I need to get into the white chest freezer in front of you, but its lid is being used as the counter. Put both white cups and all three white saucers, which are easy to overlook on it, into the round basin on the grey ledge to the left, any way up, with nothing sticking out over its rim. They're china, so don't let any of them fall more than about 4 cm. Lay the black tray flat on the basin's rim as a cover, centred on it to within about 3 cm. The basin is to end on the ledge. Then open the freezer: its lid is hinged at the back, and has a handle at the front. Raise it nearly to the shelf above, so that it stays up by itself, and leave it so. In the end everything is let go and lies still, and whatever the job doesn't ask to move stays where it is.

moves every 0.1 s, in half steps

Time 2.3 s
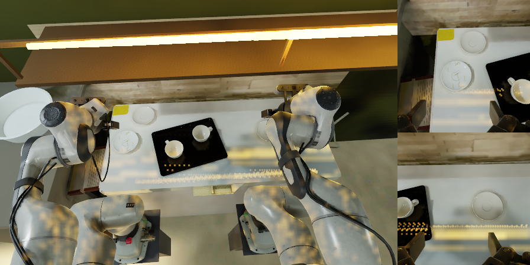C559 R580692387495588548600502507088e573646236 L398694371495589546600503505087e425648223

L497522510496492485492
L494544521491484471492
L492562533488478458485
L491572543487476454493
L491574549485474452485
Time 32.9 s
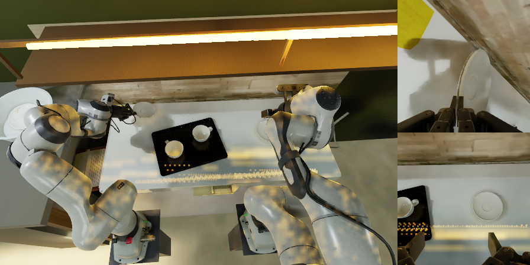C559 R580692387495588548600502507088e573646236 L395776451558570542558429539004e367656332

L503468474494498499500
L507484473492498497496
L509488477492498495496
L506488479494498495496
L502486482
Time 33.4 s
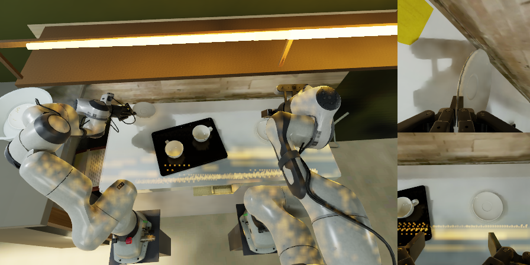C559 R580692387495588548600502507088e573646236 L395774449558571541558429540004e368653331

L501486488
L503488494
L504492498
L504496502
L502500504
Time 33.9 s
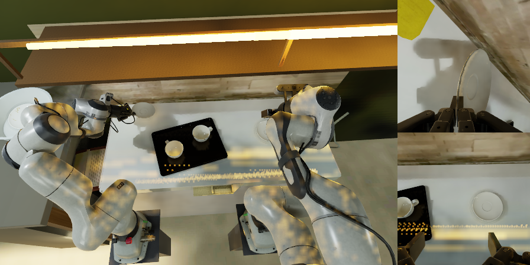C559 R580692387495588548600502507088e573646236 L395771447558571541558430541004e370650330

L500502504
L500504504
L500504504
L500504504
L500504504
L500504504
L500504504
L500504504
L496500504500498500496e500500502
L486494498498494502496e508488497
L469484491495486506496e523470490
L444470478493476509496e542448481
L418452463488466515496e566422467
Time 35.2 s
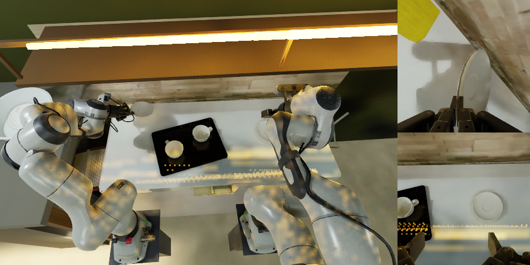C559 R580692387495588548600502507088e573646236 L392770447556570544553429546004e371648328

L397432444486456521496e592398452
L383410431485446525496e617382438
L372386418487438527496e639376423
L368366403491430525496e659378409
L363346390497424524496e673386394
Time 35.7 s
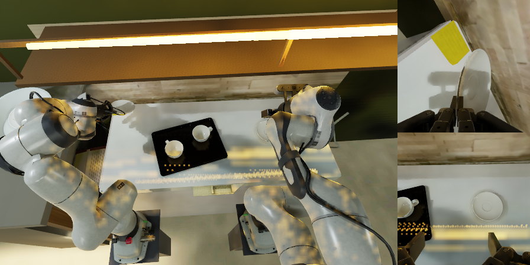C559 R580692387495588548600502507088e573646236 L369754438531577556538436567004e387632318

L365330376504418521496e680402381
L372316363512416517496e686420368
L387306355521414510496e685440357
L406306347528416505496e681462351
L421314340532418502496e674482348
